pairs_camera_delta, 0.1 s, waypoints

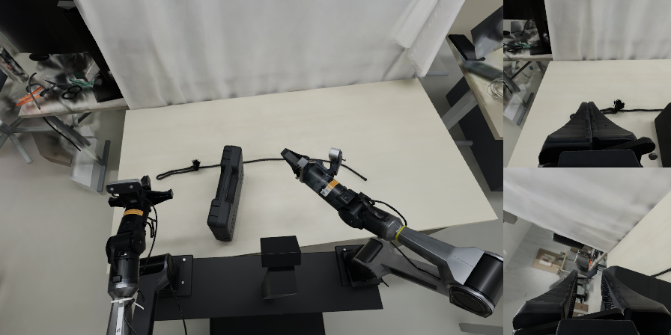R 101 -32 731, -68 -61 41, 31 27 91, 26. L -303 38 766, -11 -61 79, 99 -13 4, 0. Camera 956, -1 -45 -89

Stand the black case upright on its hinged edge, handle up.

R: position x=+7 y=-5 z=-2 rotation rx=+0.6 ry=+1.7 rz=+0.3 grip=+2 | L: position x=-1 y=+1 z=+1 rotation rx=-0.4 ry=-0.1 rz=-0.3
